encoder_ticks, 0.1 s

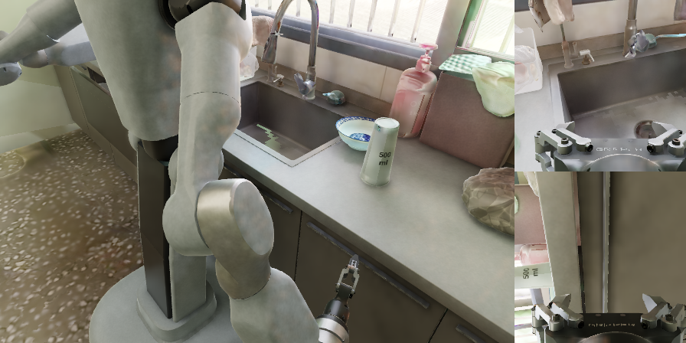R joints -110 48 28 50 100 -30 -79, 159 -489 -72, 92 37 -15, -16 0 -99, 94. L joints 128 -70 -73 -136 -27 30 31, 311 330 138, 79 -24 -56, -30 -95 -2, 102. Camera -354 -729 596, 54 60 -59, 75 -67 0
801,2592,2366,2616,3184,1701,1153,94,3502,1247,1217,495,1741,2386,2398,102

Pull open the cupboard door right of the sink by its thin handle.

801,2591,2367,2624,3188,1701,1163,51,3502,1247,1217,495,1741,2386,2398,102
